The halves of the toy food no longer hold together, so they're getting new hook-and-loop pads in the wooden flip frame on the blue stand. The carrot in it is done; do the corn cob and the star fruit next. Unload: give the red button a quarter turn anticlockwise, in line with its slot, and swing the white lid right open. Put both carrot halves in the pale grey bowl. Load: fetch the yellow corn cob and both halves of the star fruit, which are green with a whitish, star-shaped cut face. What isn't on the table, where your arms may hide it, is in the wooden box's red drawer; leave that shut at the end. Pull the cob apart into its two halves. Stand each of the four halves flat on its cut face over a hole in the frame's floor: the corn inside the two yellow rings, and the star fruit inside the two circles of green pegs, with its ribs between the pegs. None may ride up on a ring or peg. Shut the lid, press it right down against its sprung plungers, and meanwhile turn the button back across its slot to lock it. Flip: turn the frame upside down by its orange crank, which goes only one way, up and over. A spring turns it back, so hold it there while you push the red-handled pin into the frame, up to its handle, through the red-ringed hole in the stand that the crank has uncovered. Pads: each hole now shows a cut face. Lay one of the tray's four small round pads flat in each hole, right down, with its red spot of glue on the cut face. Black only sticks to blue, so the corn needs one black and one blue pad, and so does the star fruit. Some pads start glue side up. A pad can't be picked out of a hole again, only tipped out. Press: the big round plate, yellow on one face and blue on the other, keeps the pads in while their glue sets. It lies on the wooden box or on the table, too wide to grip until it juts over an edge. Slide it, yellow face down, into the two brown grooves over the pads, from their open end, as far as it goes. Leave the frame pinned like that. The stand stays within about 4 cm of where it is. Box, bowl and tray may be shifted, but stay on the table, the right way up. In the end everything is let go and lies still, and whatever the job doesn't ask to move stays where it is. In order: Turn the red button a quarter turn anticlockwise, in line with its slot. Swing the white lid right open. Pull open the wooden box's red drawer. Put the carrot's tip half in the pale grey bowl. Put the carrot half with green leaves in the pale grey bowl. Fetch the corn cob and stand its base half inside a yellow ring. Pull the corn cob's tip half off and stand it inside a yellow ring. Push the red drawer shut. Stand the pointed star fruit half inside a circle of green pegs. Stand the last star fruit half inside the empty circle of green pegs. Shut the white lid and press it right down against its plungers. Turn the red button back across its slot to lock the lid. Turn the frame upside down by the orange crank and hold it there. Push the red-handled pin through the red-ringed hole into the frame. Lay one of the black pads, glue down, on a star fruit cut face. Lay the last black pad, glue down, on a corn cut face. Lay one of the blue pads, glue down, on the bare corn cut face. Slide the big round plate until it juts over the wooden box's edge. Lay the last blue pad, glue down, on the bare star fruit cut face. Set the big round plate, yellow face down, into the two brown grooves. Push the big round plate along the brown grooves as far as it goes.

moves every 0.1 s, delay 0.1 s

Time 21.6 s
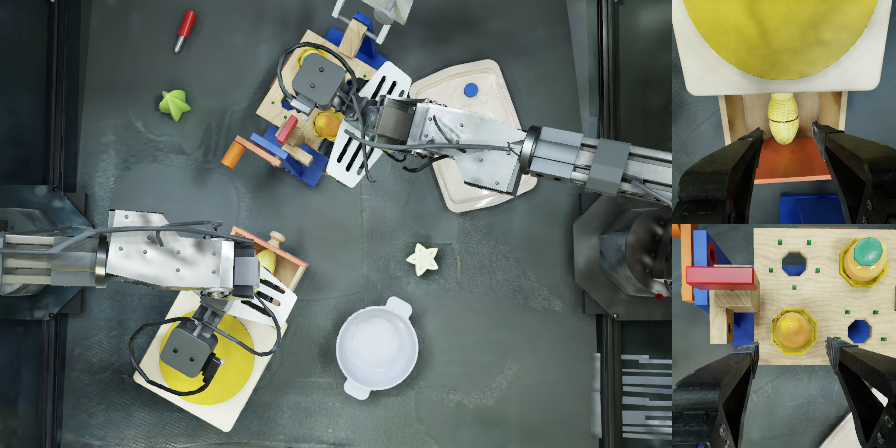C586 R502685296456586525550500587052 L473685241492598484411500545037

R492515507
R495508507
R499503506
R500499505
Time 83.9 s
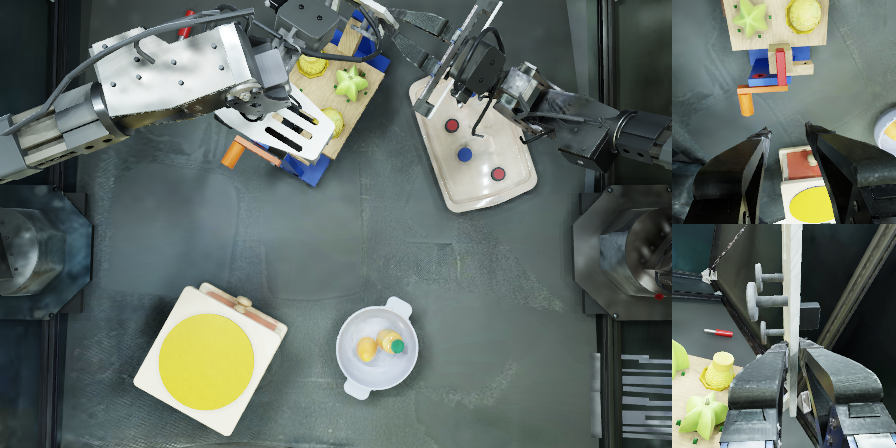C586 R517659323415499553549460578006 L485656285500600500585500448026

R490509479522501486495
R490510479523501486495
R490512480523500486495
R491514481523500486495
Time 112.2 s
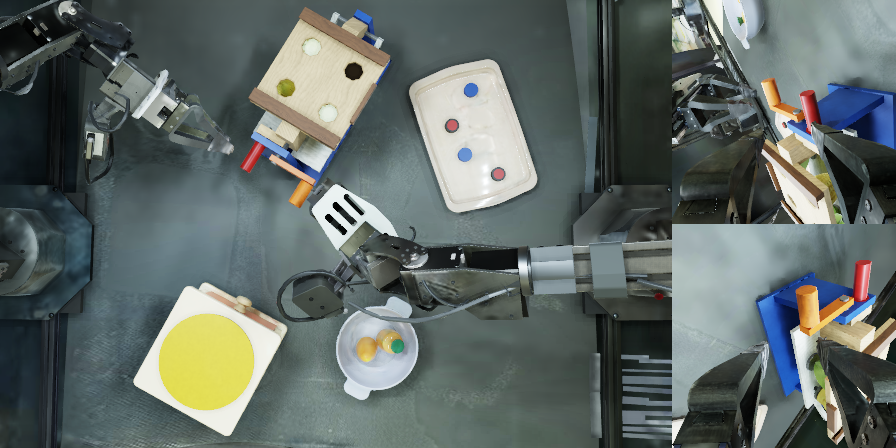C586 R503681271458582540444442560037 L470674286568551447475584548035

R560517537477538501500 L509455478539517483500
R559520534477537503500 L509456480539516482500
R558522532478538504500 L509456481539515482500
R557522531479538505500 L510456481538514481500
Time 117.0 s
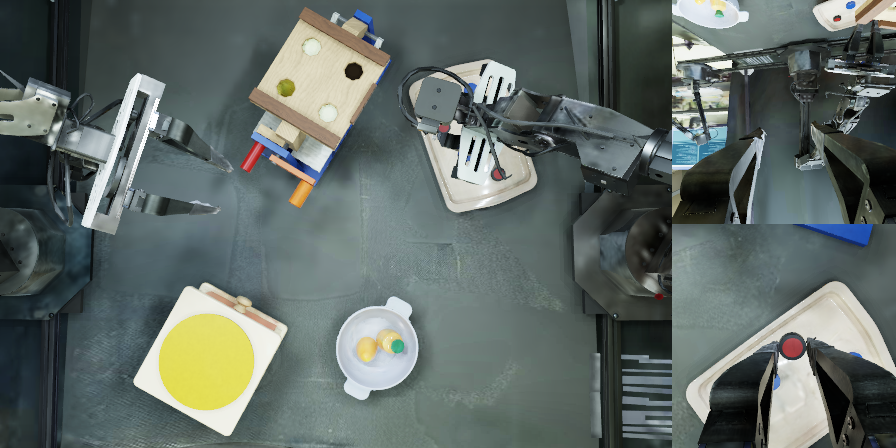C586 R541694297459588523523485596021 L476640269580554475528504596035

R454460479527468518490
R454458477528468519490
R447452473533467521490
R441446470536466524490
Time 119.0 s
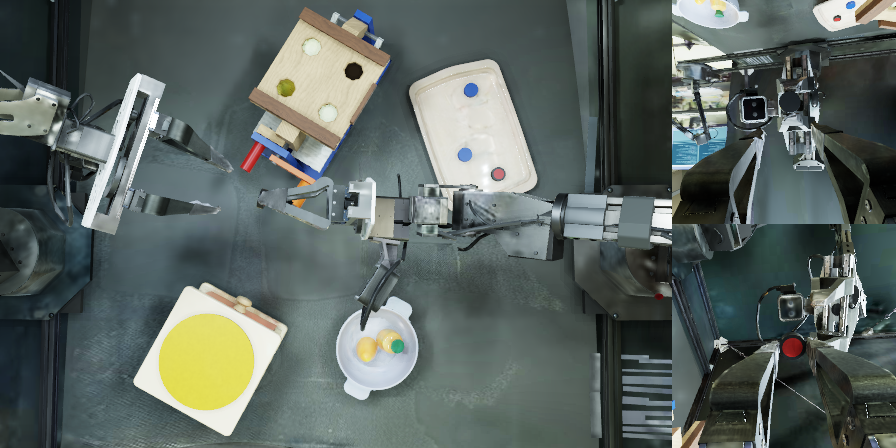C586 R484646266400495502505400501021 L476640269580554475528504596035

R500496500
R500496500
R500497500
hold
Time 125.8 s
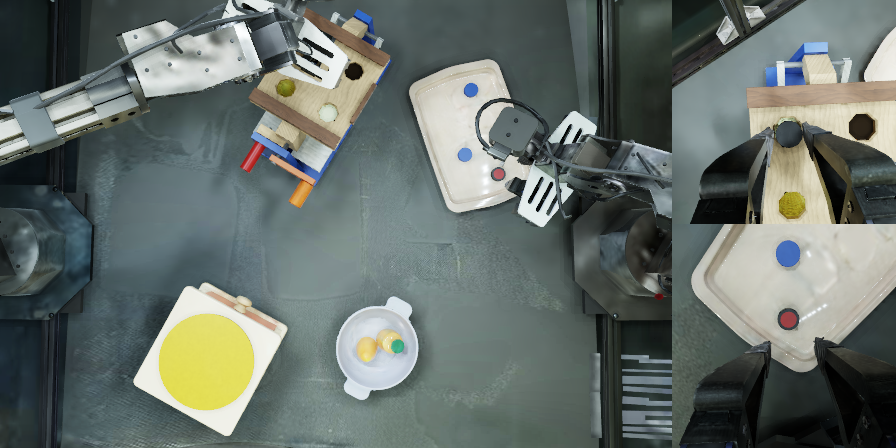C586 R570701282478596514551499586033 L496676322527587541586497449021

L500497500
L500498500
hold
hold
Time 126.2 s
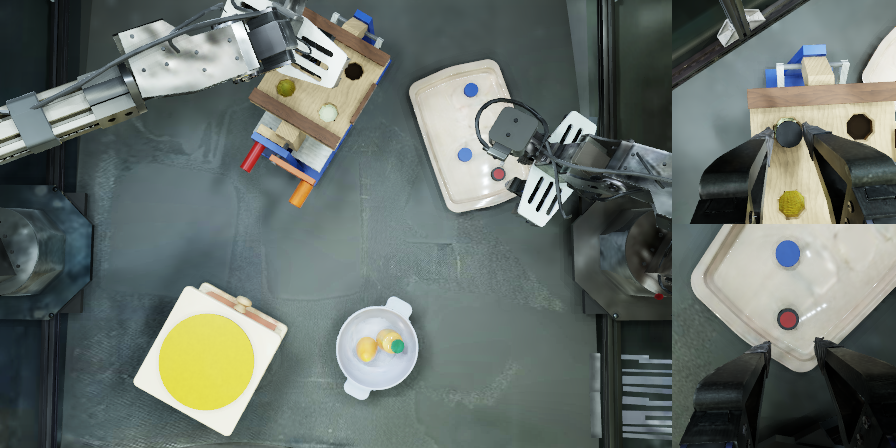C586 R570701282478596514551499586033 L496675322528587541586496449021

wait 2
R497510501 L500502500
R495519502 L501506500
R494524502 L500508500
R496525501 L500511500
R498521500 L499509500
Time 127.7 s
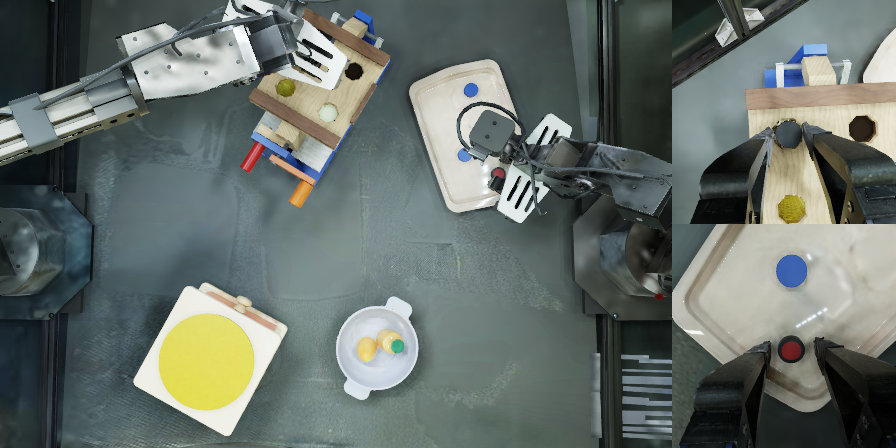C586 R567711284477596515550499586033 L497677322529586542586496449021

R501501498 L500502501500500501509
L500502499500500501506
L501502499
L500502499
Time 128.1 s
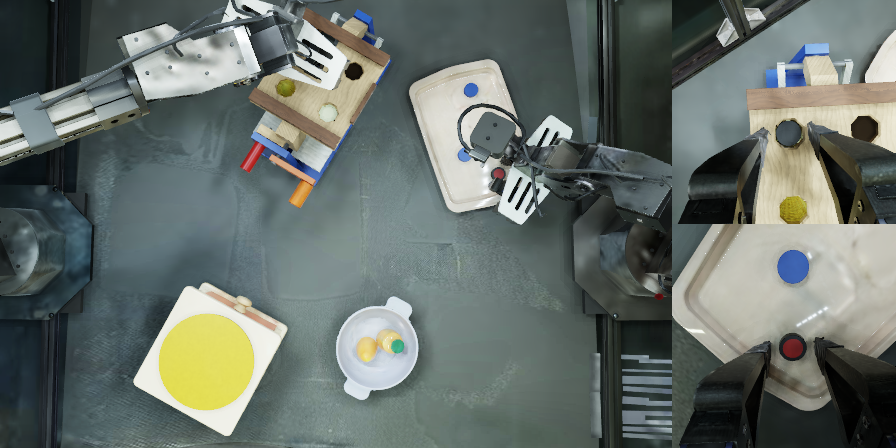C586 R567712283478596514551499586033 L496677322528586542586497449029

L500502499
R501500500500500500467 L501488499
R501500500500500500467 L501475499
R500500500499500500481 L504465490492493493507
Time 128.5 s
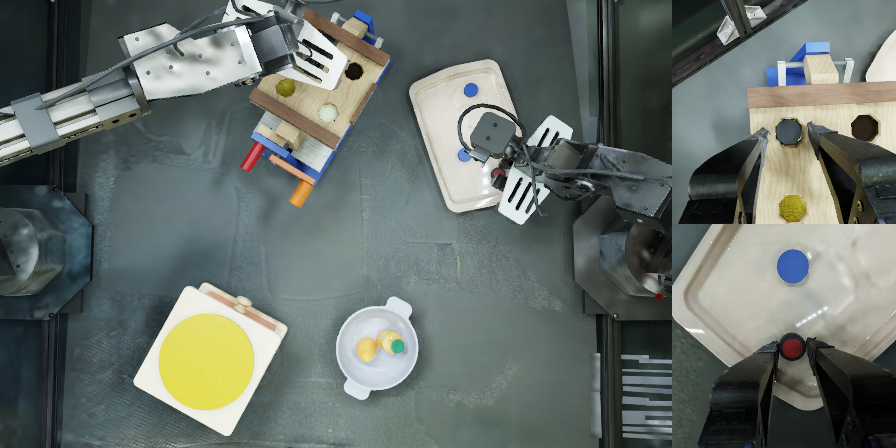C586 R567712283478596515551499586021 L496676321527587541586497450029

R500500500499500500481 L508458481485487485507
R500500500500500500481 L510458472479480479500
L510460469476477476500
L510464468473475477500
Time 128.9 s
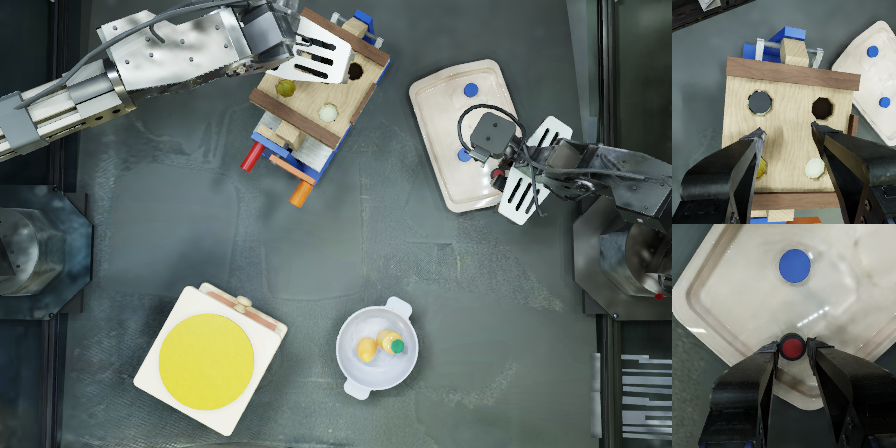C586 R567712283477596514551499586021 L499668313534590528592476468035

L509467468472474478500
R501487500 L506470468470474480500
R500473501 L506471468469475481500
R492461501505494506490 L506473468468475484500
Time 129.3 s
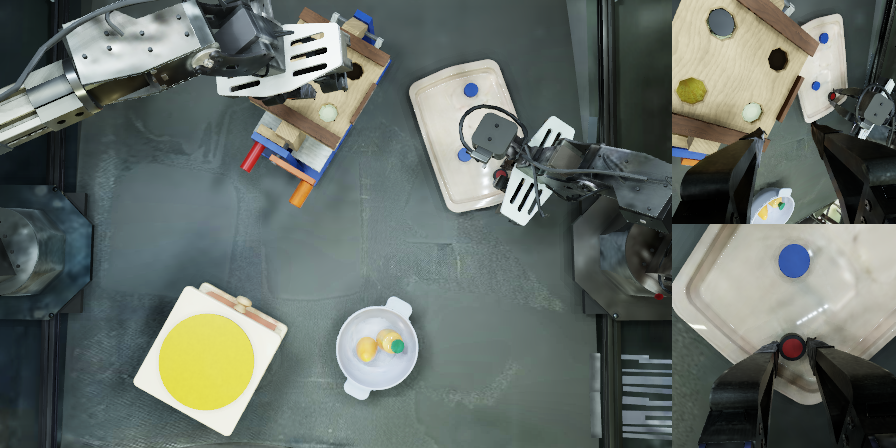C586 R568710282479597513550499586021 L503659300549587508586450512035

R485456500511487511490 L506473469468475485500
R477459497518478516490 L507473468467475486500
R472464494522471520490 L507473468466476487500
R470468491525468521490 L508474465465477489500
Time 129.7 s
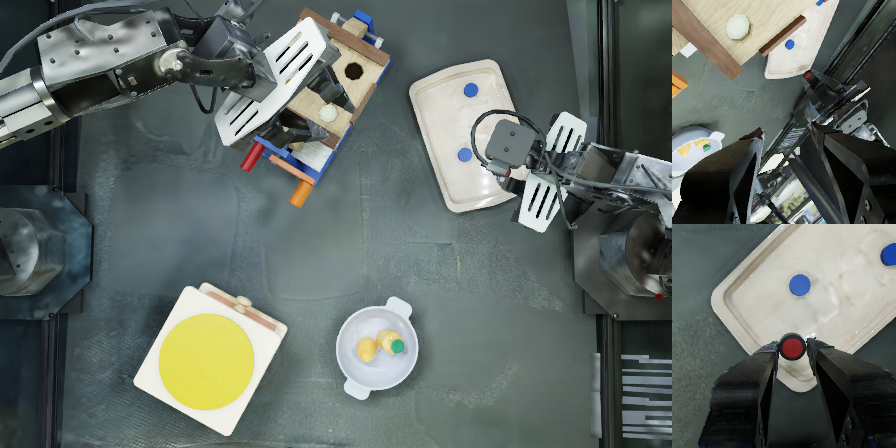C586 R564696282463590522534492594021 L506652288562578492566453558035

R469467491526470521490 L508474464465478490500
R467465490528471520490 L508476465465479491500
R467464489529471519490 L507476466466480492500
R461457486534468520490 L505479472471484493500
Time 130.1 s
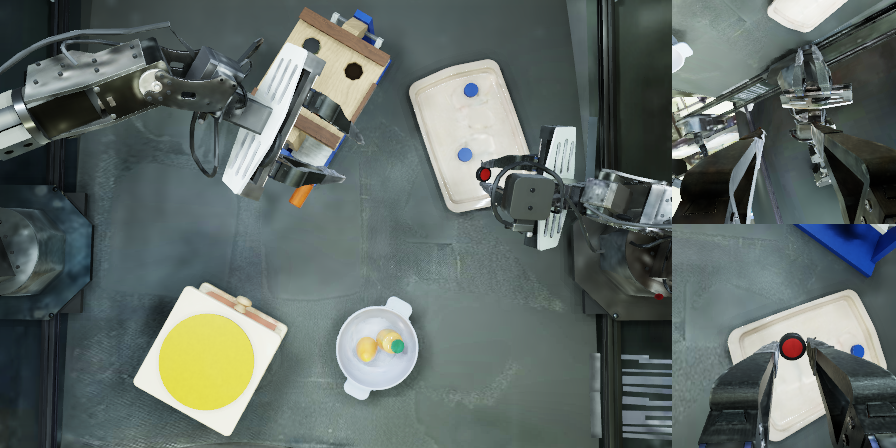C586 R553685279433569528503465593021 L509646276574565479542481589035

R457451485539467521490 L504481478476487494500
R460455485535473519490 L502487488486492497500
R466462486529479516490 L500491495494496498500
R466462486528482517490 L498494499498499498500
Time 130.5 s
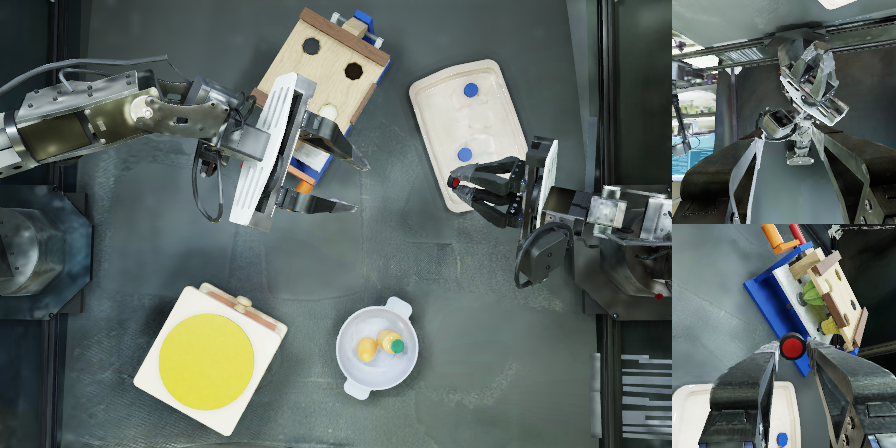C586 R540669274411539523484426565021 L511642269579556475529502596035

R462456486531482519490 L498494500
R459451485533483520490 L498494501
R459450485533484521490 L498494501
R465456487528488519490 L498495501
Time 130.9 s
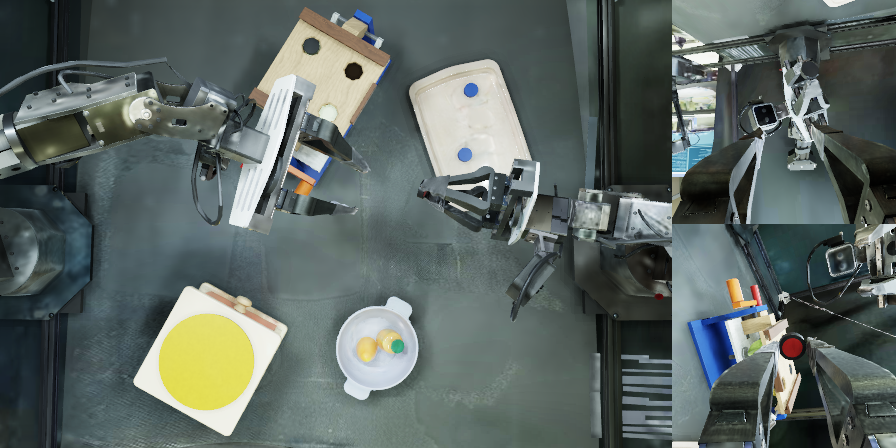C586 R527656269402513512491404527021 L511641269580555474529503596035

R471462489523491517490 L499498502
R482475493513495511490 L499499502
R490485497504497506490 L500500503
R495491498501498503490
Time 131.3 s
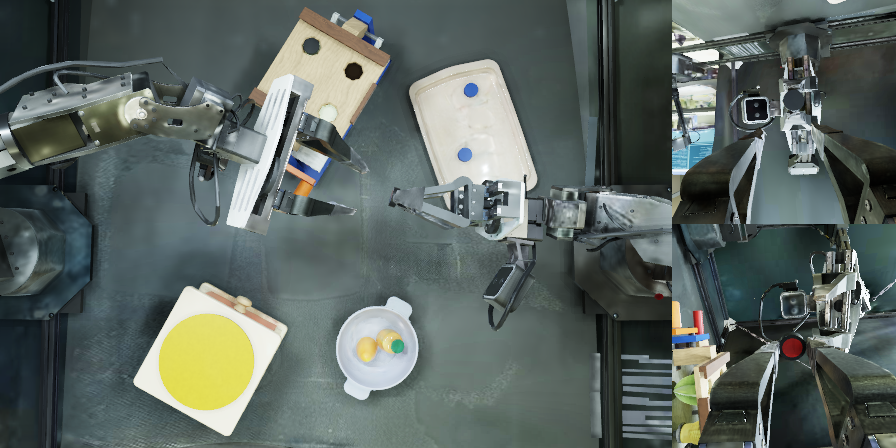C586 R519647266400496504504400502021 L511640268580554474529503596035

R497493499
R498493500
R497493501
R498495501
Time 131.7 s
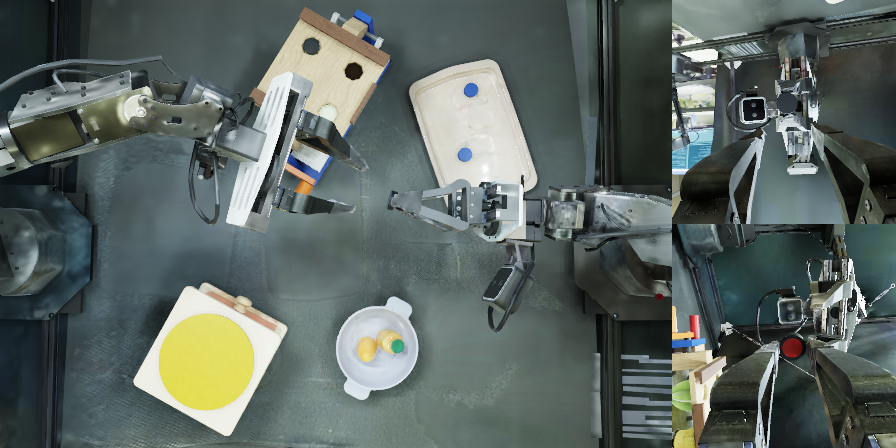C586 R519646265400495502505400501021 L511640269580554474528503596035

R499496501
hold
hold
hold
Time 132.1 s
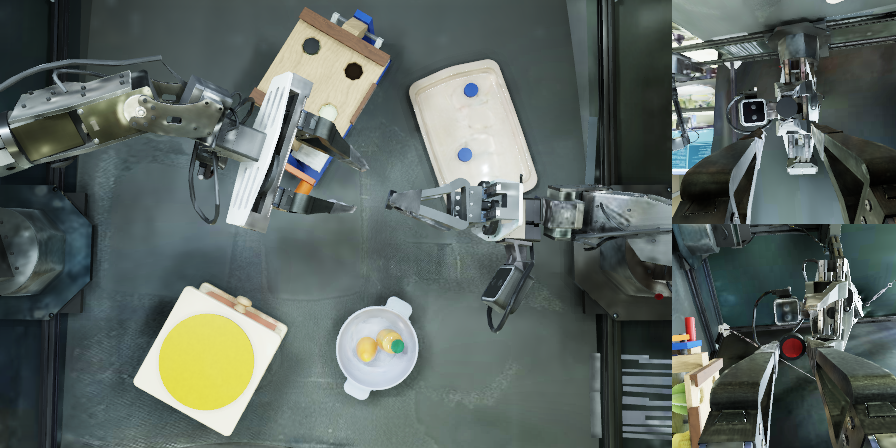C586 R518645265400494502506400502021 L511640269580554474528503596035

L508505498
L515511496
L520513493
L521510490
L519506490
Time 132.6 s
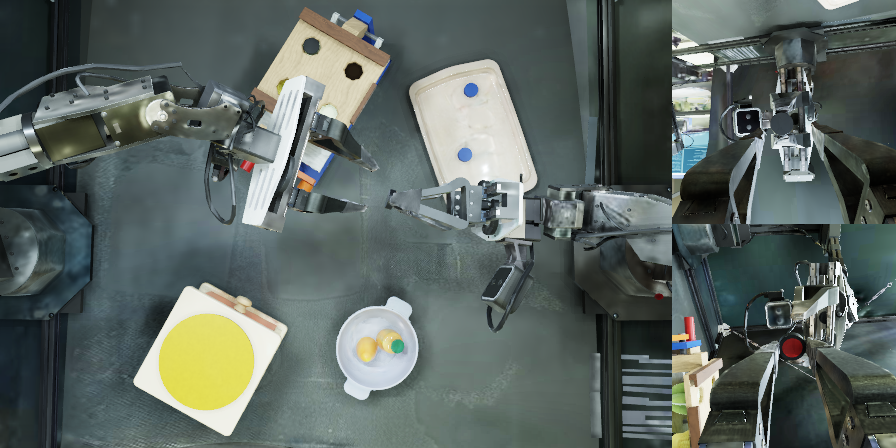C586 R518645266400494502506400502021 L515645269580555475527504596035

L515504492
L510500493
L507498494
L505496495
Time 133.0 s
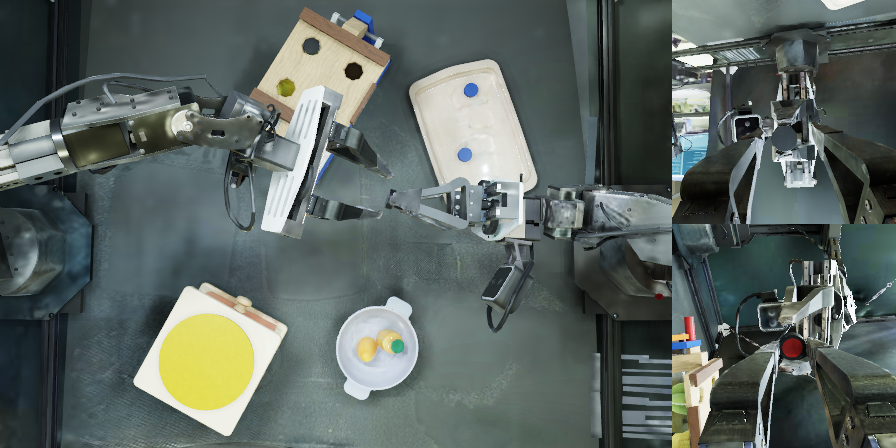C586 R518645266400494502506400502021 L518647268580555475527504596035

L504496495
L503496495
L504496495
L502497496
L502498498
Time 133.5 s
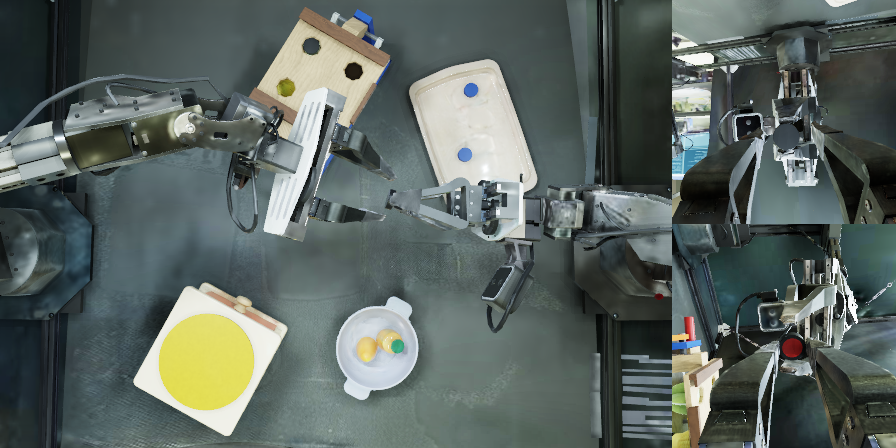C586 R518645266400494502506400502021 L519646267580554475528504596035

L501500499500499500464
L500499500500499500464
L500500500500500500479
L500500499500500500480
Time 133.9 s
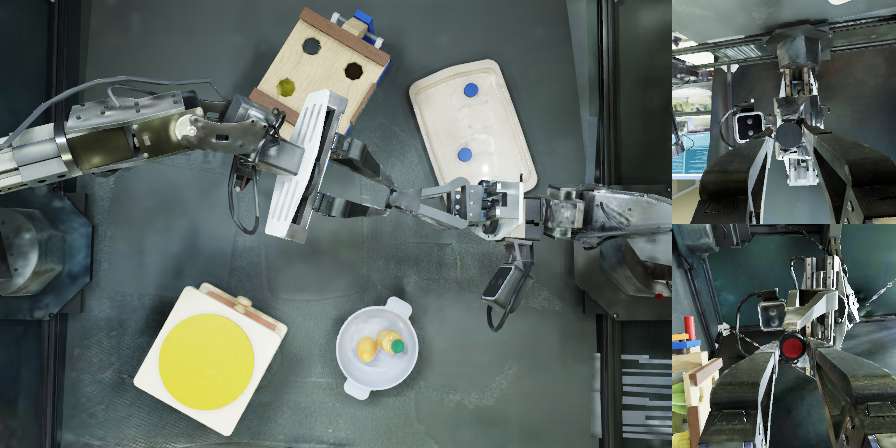C586 R518645266400494502506400502021 L519646267580554475528503596021

L500500500500500500480
L500500500500500500480
R500500500500500500514
R500500500500501500514
R500500500500500500511
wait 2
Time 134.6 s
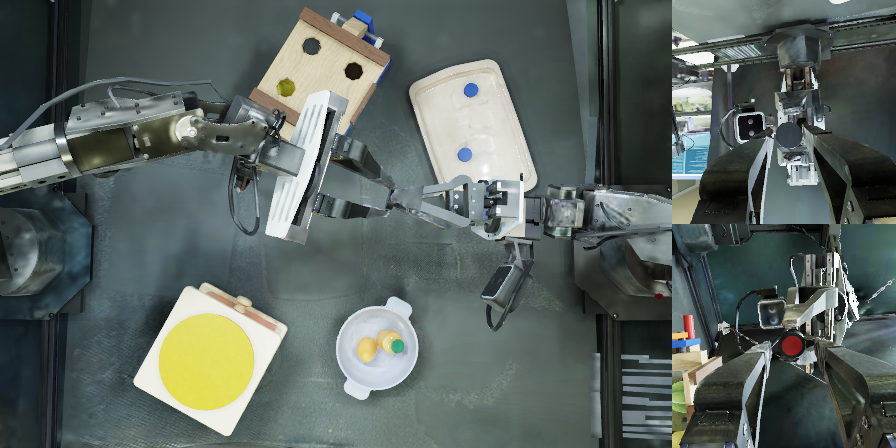C586 R518645266400494502506400502033 L519646267580554475528503596021

hold
hold
R511501499 L490496505503501501490
R522502499 L480491510506503501490
R532513505497504495500 L477495517516509502490
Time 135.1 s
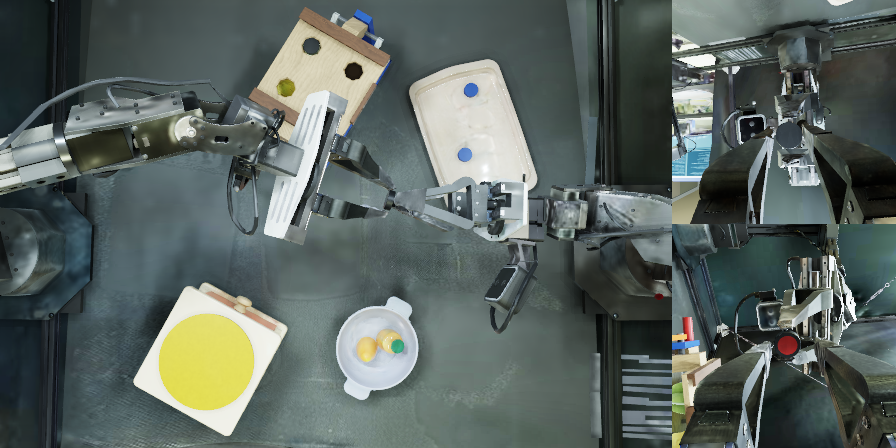C586 R520644265400493501507400502033 L518646266580555475529501596021

R537524510496508491500 L477503525525513504490
R537544519490515481500 L478513528532518506490
R536559526484520473500 L480511530535520506490
R534566528479521469500 L480512531536522507490
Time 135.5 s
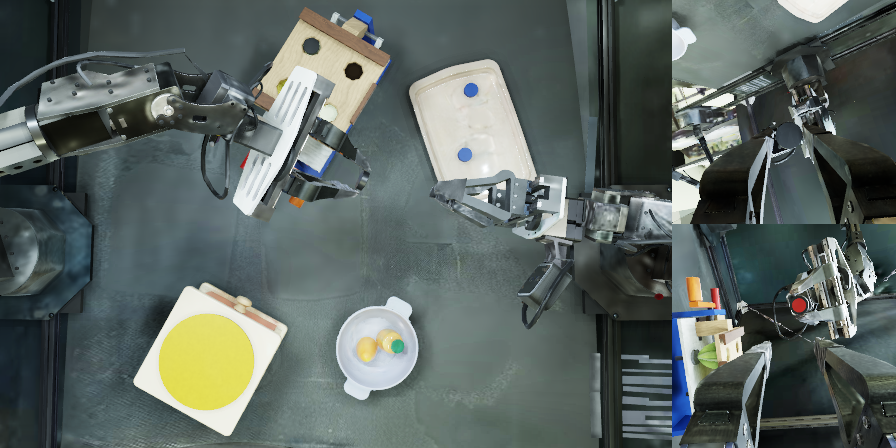C586 R532652270401506514495401509033 L511648273572566480547475585021

R533566524475519468500 L480514531536523509490
R532563523472519470500 L480516532535523511490
R530556524471519471500 L480516533535523511490
R527549522469519475500 L480516533535524512490
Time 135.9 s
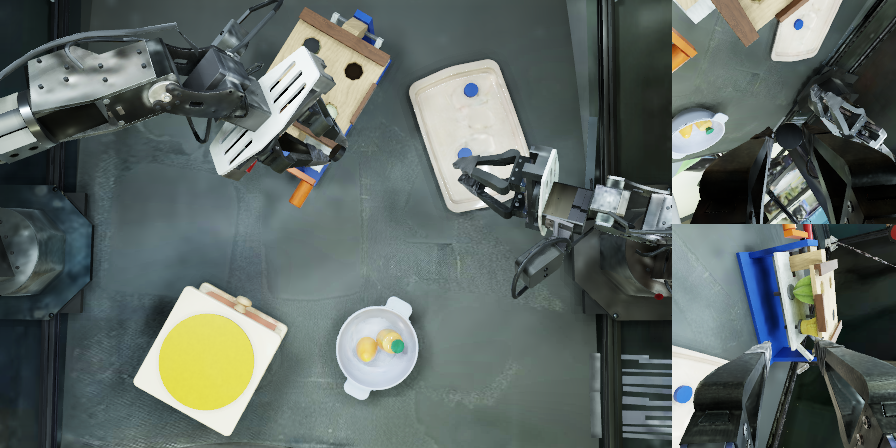C586 R544673279416547528467416542033 L504653282561579492571450550021

R525547519466519477500 L480516534534524514490
R523542517463520482500 L480516533533525516490
R521540514463519484500 L480516532533525516490
R519535513463519488500 L481515531532526518490
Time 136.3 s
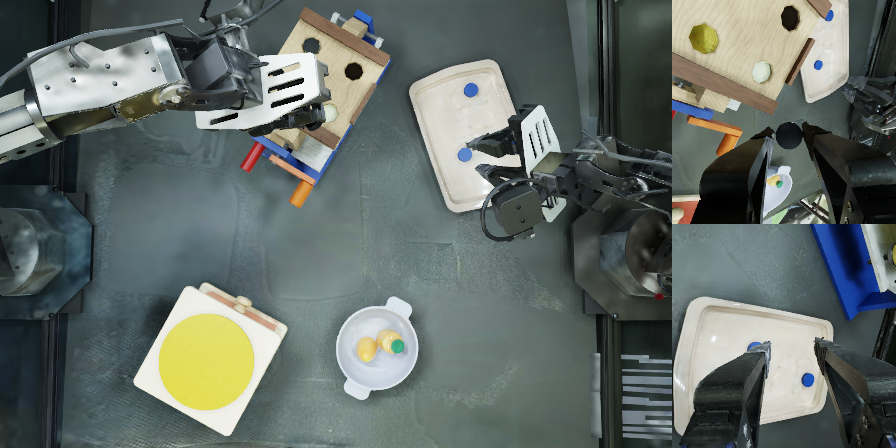C586 R553689287440577520463451579033 L497658293547588510588452505021

R517532512464518491500 L481518530532526520490
R514526509470515495500 L480520528529525521490
R511520506475512498500 L481519526528523520490
R505512502485507499500 L485525520521517516490
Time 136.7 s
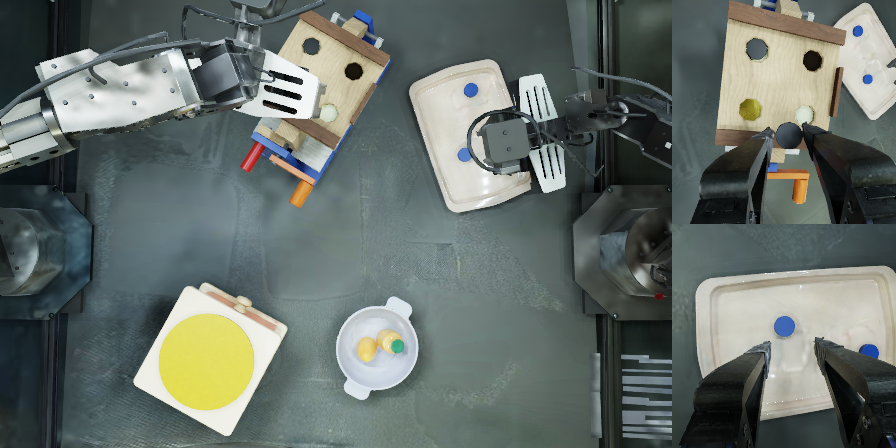C586 R558700291450587499480489597033 L491663303534589531590478463021

R502505500493502500500 L490530514514512511490
R500502498 L493529507507507507490
R500501498 L495524503504504504490
R501502498 L497516501502502503490
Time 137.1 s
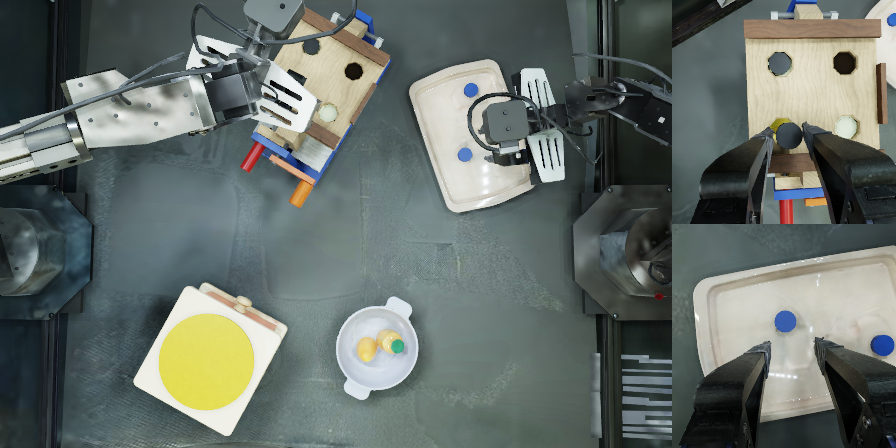C586 R559701292450586494485498599033 L489671307529587540587494451021

R500502497 L497509501502501502490
R501501498 L497505501
L497505500
L497505500
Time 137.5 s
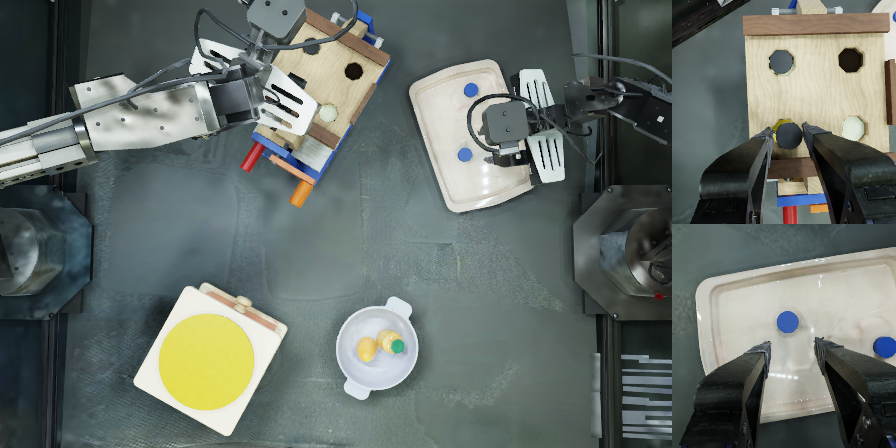C586 R559702292450586493484499599033 L489673308529586541586495450021

L498504500
L498503500
L498502500
hold
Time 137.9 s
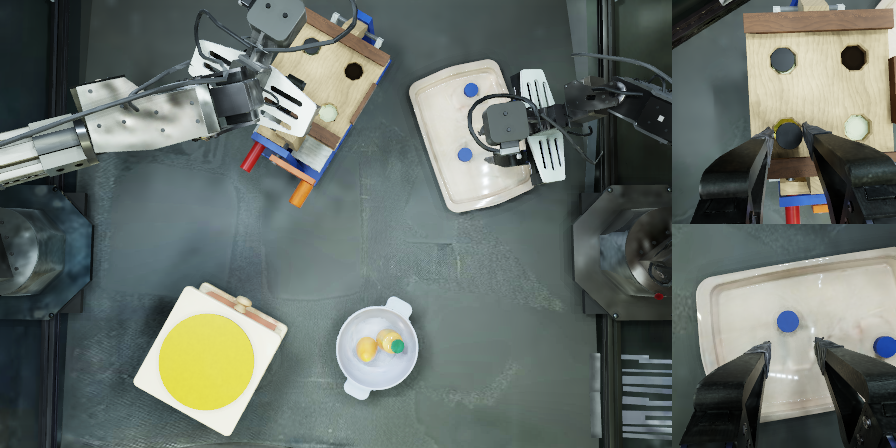C586 R559702292450586493484499599033 L488674308528586542586496449021

hold
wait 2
R495509499 L500502500
R491518498 L500504500
R489522496 L500506501
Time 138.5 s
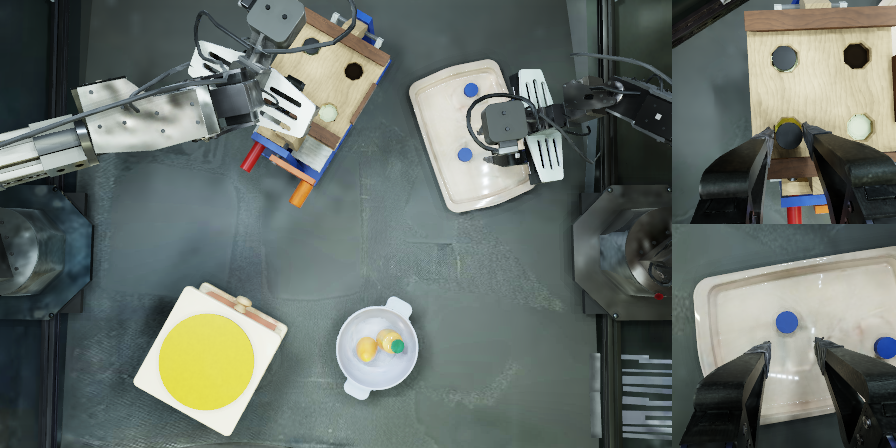C586 R559703292450586493484499599033 L488675308528586542586497449021

R489522493 L500507500
R491518494 L501507500
R492514494 L501507500500501501490
R496509495 L500505501
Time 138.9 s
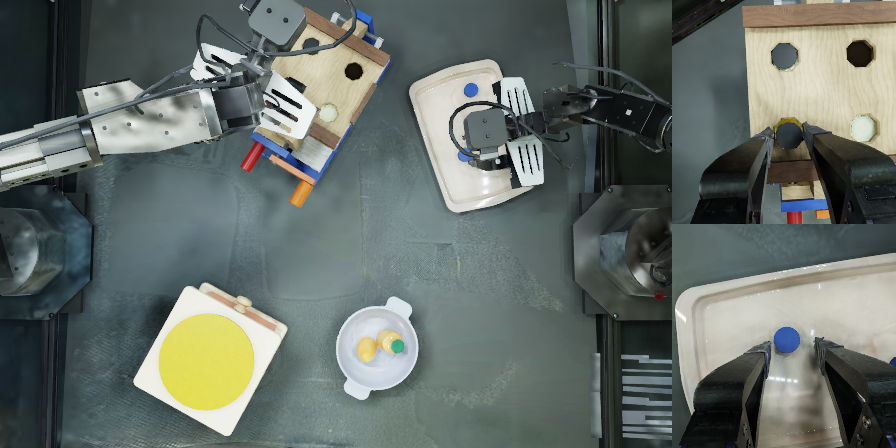C586 R555710292450586493484498599033 L488677308528586542586497449021

R498504496 L500503501
R500502496 L500504500
R500502496 L500503500
R501502496 L500504500
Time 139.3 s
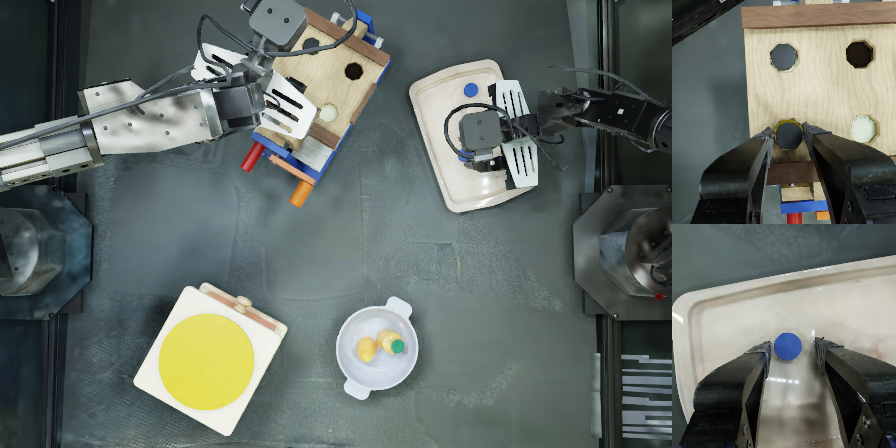C586 R554711292450586494485498599033 L488677308528586542586497449021

R500501496 L500503500
R500501496 L500503499
R501501497 L499504500
R500501497499499499467 L500504500499500501514
R500500498500499499467 L500504500499500501509
R501501501500501500481 L499503500499500501506
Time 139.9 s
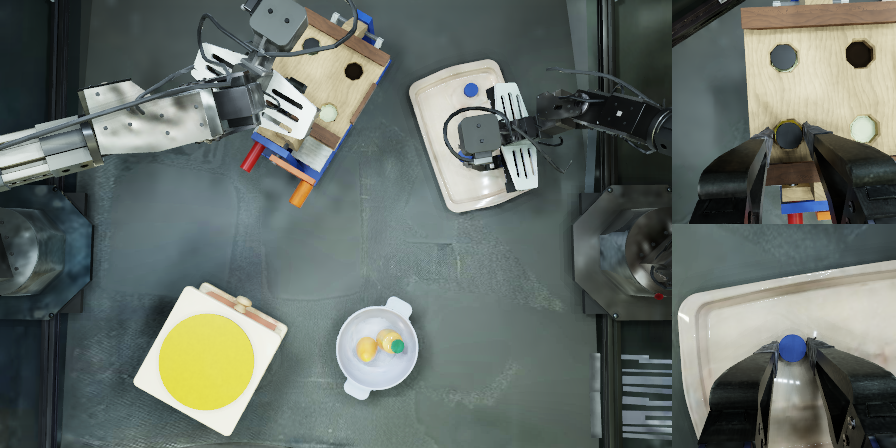C586 R554711290450586492483499599021 L488677308528586542586497449025

R501501501500501500481 L500502499
R501500502500501500481 L500503499
R501500502 L500503499
R501487502 L500489498
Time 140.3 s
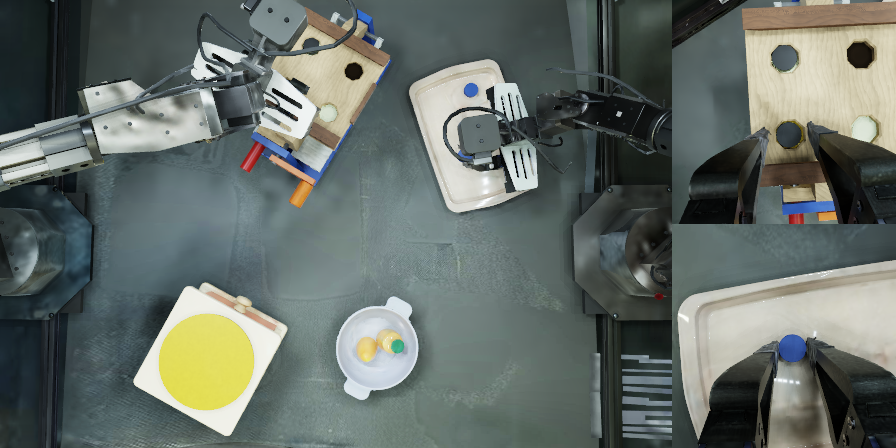C586 R554711290450586492483499599021 L488677308528586542586497449029

R502474500 L500476499
R493455500500496502490 L489469484502499499531
R485443501501492503490 L480466470505499497531
R469434503500486505490 L477476446507500497519
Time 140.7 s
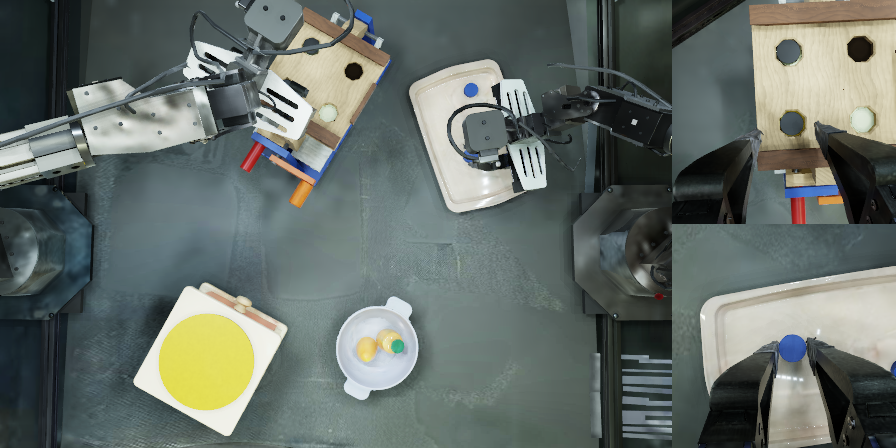C586 R554703289451586490482501598021 L485672305526587542586499450048

R457431504500481505490 L477490432508500498500
R448434512500479504490 L479500425508500499500
R443438519499479503490 L480503425509500499500
R440448530500479501490 L481505427509500499500
